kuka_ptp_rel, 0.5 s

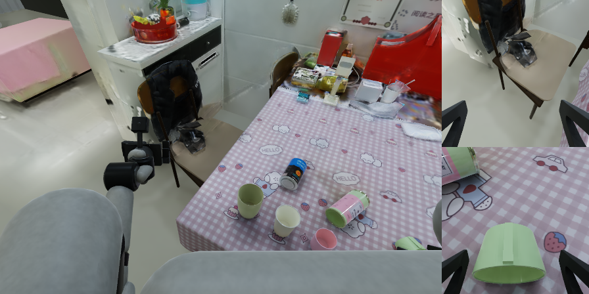R joints 13 84 -50 -79 75 -48 -12, 284 -498 43, 83 4 -56, 5 -100 1, 87. L joints 18 18 11 -128 13 47 -4, 557 280 194, 87 1 -50, 0 -100 -1, 89. Torso joints 720. Base. Camera 62 58 698, 70 0 -72, 0 -100 0

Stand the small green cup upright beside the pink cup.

R: PTP_REL {A1 0.01, A2 -3.80, A3 2.28, A4 3.36, A5 -1.32, A6 1.87, A7 -1.11}
R: GRIP(81.8)
L: GRIP(89.2)
